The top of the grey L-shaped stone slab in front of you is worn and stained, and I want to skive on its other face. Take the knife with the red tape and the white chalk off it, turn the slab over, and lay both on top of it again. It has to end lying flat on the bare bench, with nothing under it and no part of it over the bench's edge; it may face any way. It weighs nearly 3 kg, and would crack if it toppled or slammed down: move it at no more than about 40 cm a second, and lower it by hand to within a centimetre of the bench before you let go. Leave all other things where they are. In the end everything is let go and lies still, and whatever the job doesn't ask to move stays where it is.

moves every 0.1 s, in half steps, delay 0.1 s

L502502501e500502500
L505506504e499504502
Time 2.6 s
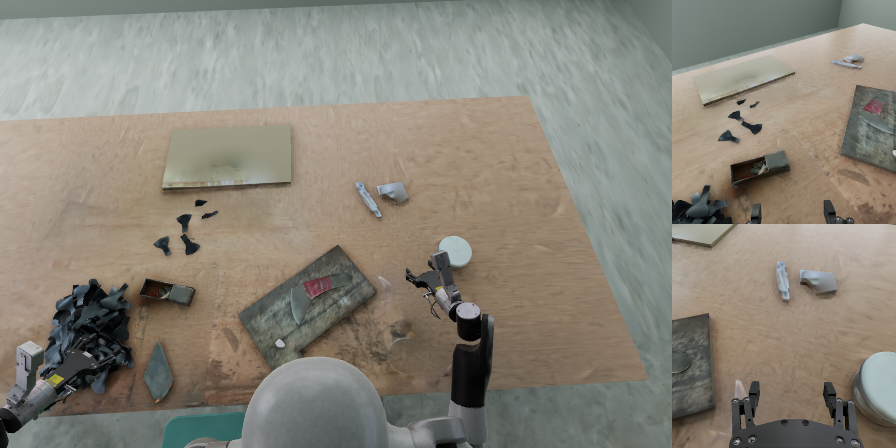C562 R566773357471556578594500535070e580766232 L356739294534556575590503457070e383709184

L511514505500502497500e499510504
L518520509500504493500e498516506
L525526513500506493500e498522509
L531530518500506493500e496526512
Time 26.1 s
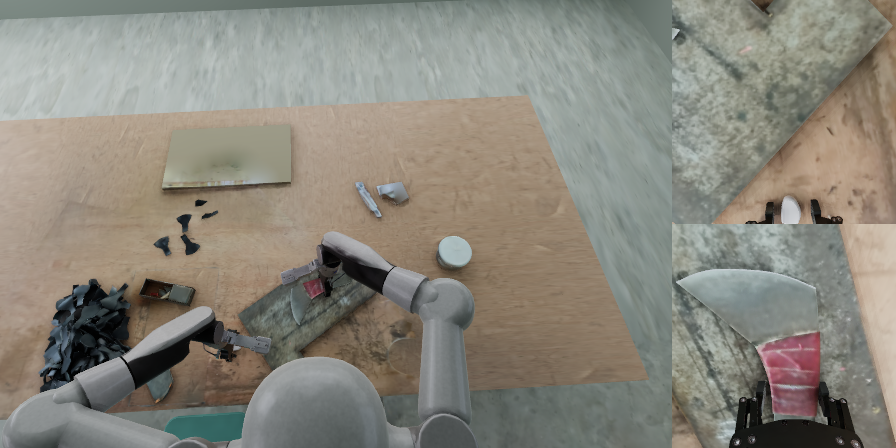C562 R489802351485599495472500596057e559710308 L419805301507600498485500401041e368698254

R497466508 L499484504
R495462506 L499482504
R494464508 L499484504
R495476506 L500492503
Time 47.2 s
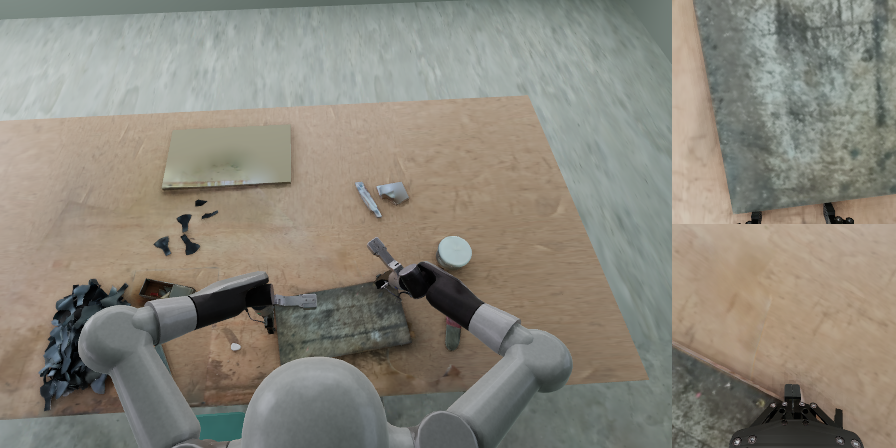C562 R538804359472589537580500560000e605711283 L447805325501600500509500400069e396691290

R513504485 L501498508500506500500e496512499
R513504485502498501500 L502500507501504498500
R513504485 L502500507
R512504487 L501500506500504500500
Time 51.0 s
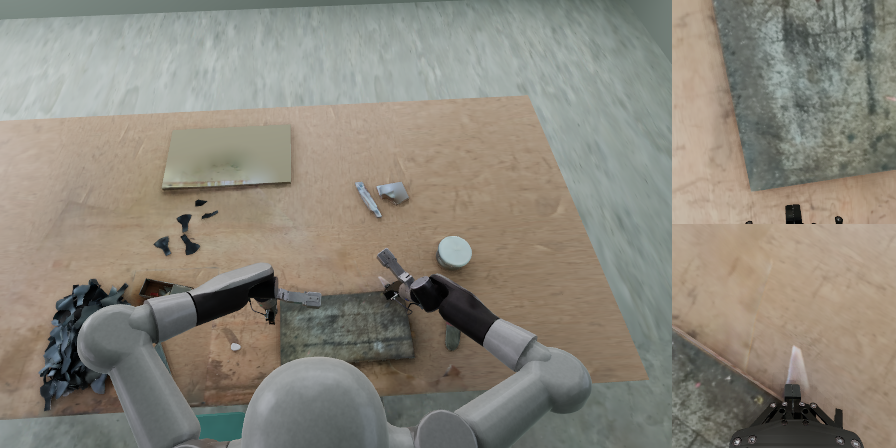C562 R544804351472588537580500560000e612710274 L451797328500600500497500400000e397688290

L571500475501504488500e522494514
L583498464502504487500e528492516
L590498455502504487500e534492518
L590498445500504490500e540492520
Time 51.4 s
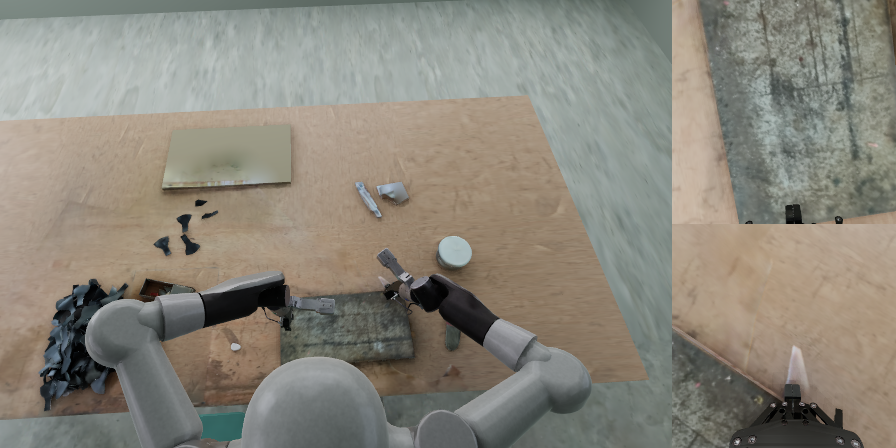C562 R544804351472588537580500560000e612710274 L466797322510600502496502400000e402687293

L586498437499502492500e545492520
L579498429499500492500e547490520
L567498422e549490518
L551502421499502502500e550492517
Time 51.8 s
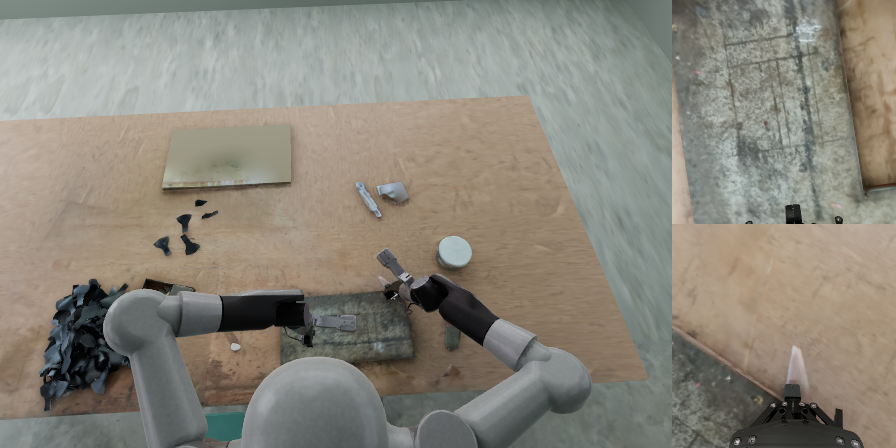C562 R544804351472588537580500560000e612710274 L483796309516599501497502400000e410686296

L536502420496500505500e549492514
L524502426498500506500e546492511
L512502432500502507500e543492509
L502502440500502510500e537494507
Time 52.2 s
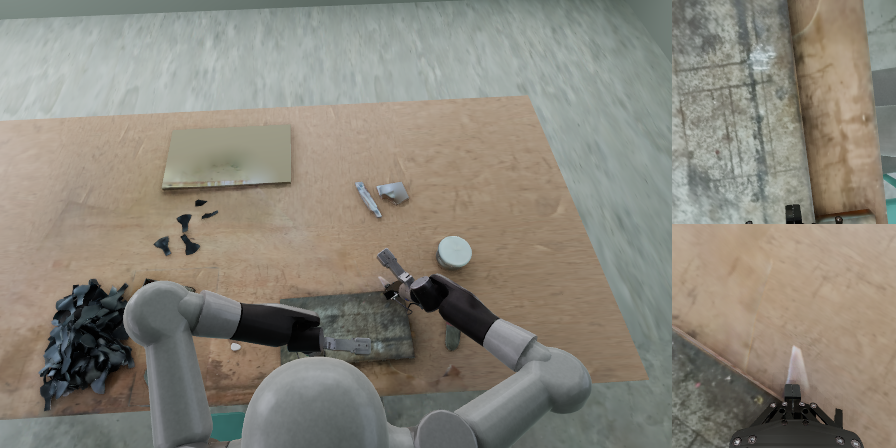C562 R544804351472588537580500560000e612710274 L490797293513599500498500400000e419684299

L495502452500502510500e531496505
L494500464500502507500e522496504
L497500478e513496502
L499500492e506498502
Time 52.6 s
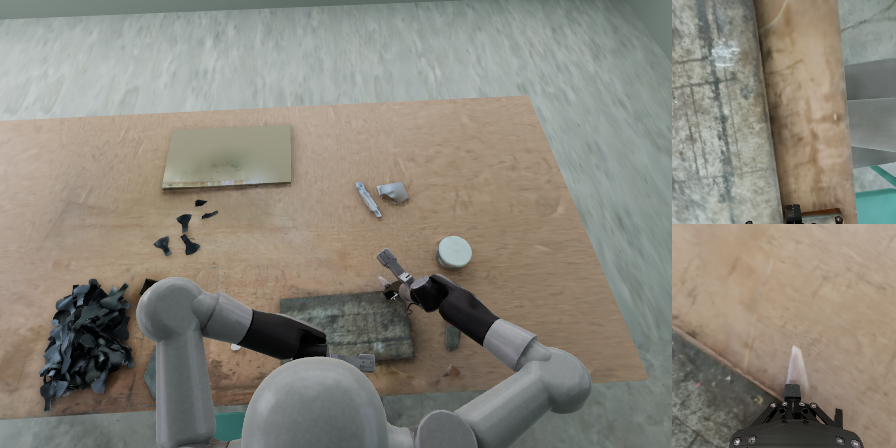C562 R544804351472588537580500560000e612710274 L489797284508600500498500400000e425683300

hold
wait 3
L500508500
L501518498
L500524500
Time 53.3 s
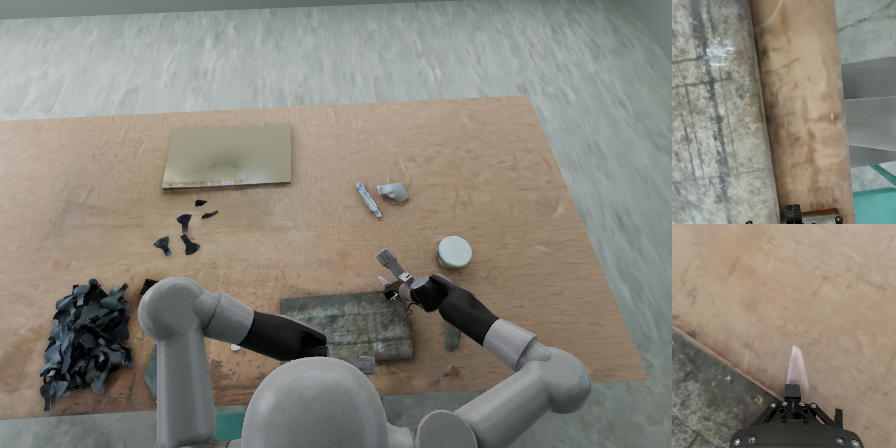C562 R544804351472588537580500560000e612710274 L489798284507600500497500400000e426684300

L500524500
L500522500e496534505
L501522498e494536505
L503520502
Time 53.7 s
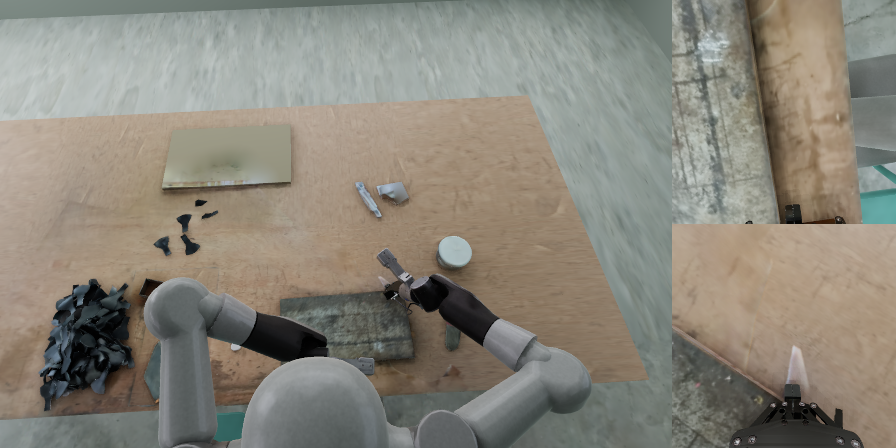C562 R544804351472588537580500560000e612710274 L489803284507600500497500400000e426688301

L500518510
R509500492 L495512511
R516500482 L491504508
R512502484 L493500510
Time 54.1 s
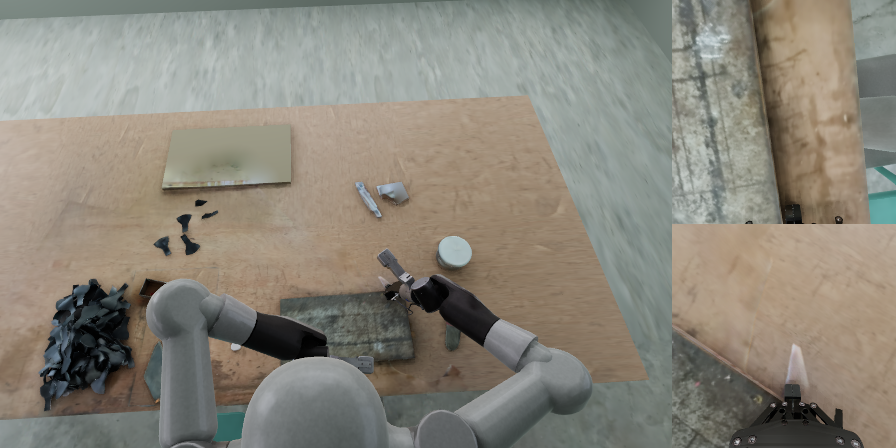C562 R545804350472588537580500560000e612710273 L489806285507600499497499400000e426691301

R510502483 L493500512e486510499
R512500477 L491500513e484510498
R516502472502500501500 L491500513
R516502472 L492500511
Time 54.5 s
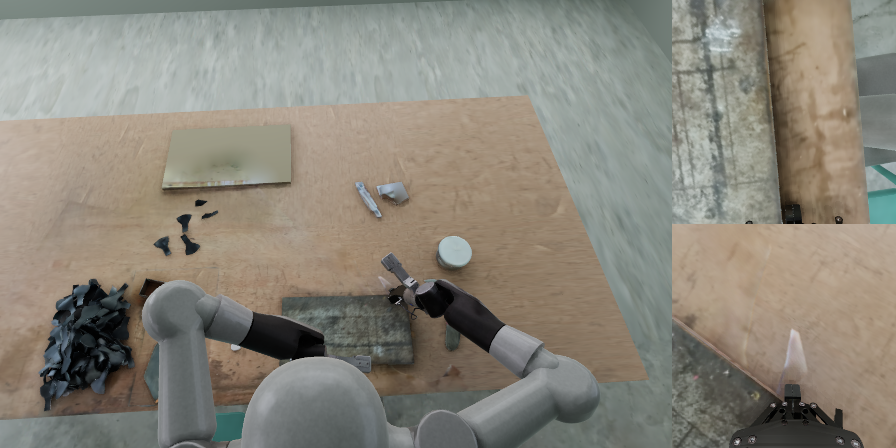C562 R548804347472588538580499560000e614709270 L487806285507600498497499400000e423692301

R515502469 L489500512
R514502471 L489498512
R512502469500498503500 L489498515
R512502469 L491498516
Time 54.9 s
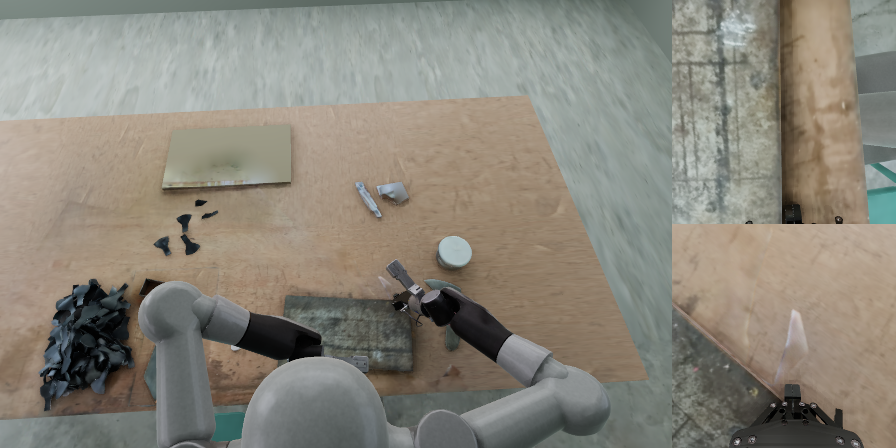C562 R551804342471588539580499560000e617708265 L485806285507600498497498400000e422691301

R514502468 L491500516
R511502468 L491500516
R508500469 L491498516
R506500468 L491498516
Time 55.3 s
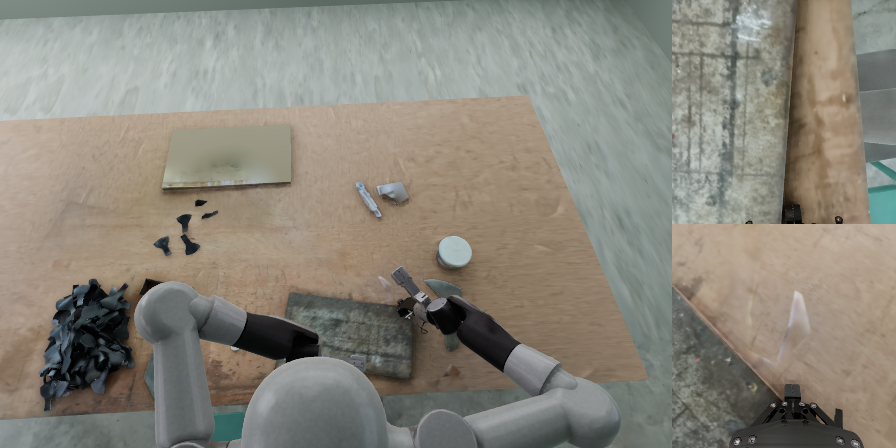C562 R554804337471587539579499561000e619706259 L483806285507600498497498400000e420691300

R506500468500498503500 L491498516
R506502468 L493498517
R502502477 L495498516
R500500480 L495498516
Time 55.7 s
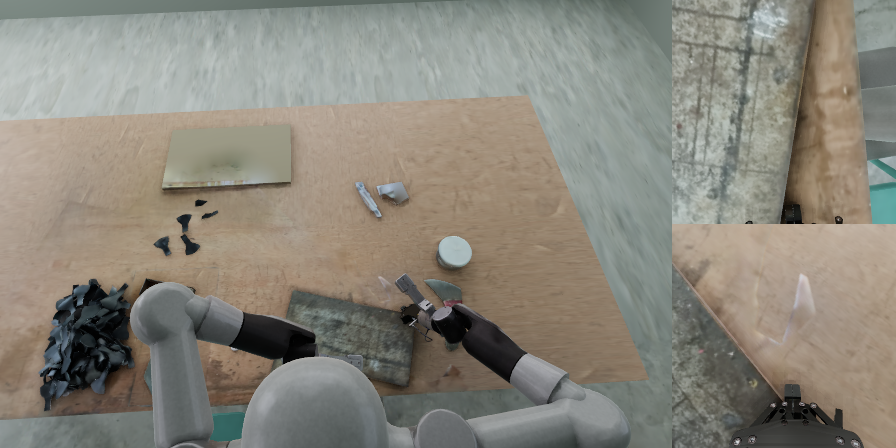C562 R557805331470587540579499561000e621705254 L482806285507600498497498400000e419690300

R499500477 L495498516
R499500477 L495498516
R501500478500500503500 L497498515
R500500480 L497498515
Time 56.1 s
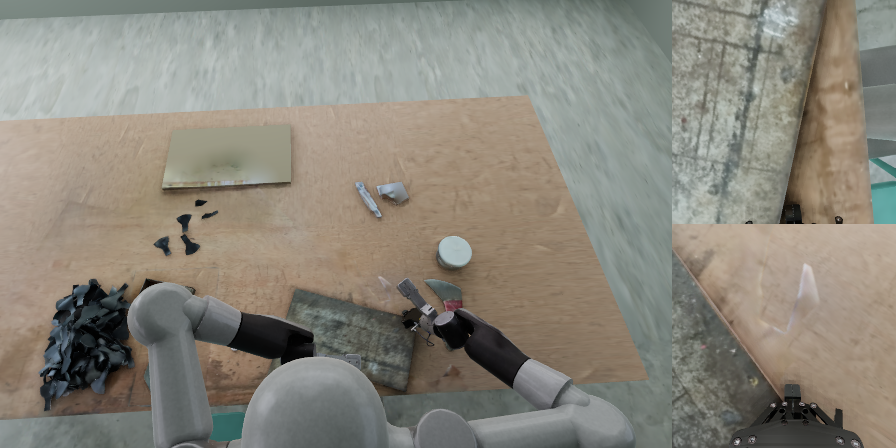C562 R558805328470587540579499561000e621704252 L480806286507600498497498400000e418690300

R500500480 L498498516e488508496
R499500482 L498498516e488508496
R497500483 L499498514
R497500483 L501498513
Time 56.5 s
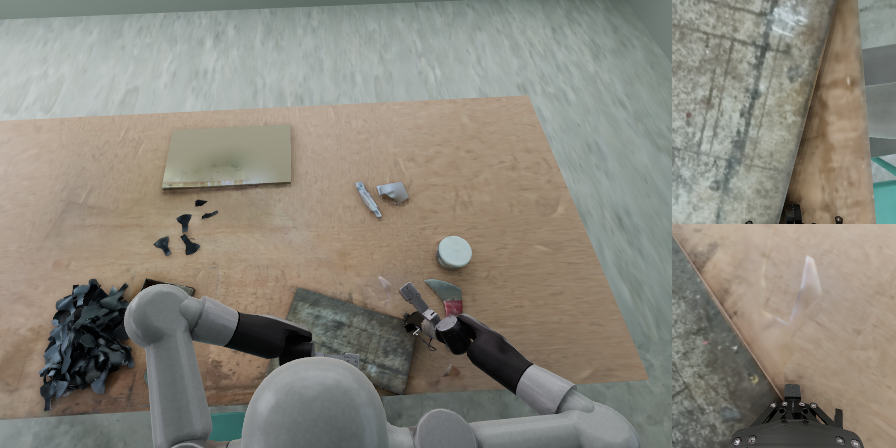C562 R559805325470586540579499561000e622703249 L479806286507600498497498400000e416690299

R496500485 L499498514
R496500485500498503500 L499498514
R495500486 L499498514
R495500484 L499498514
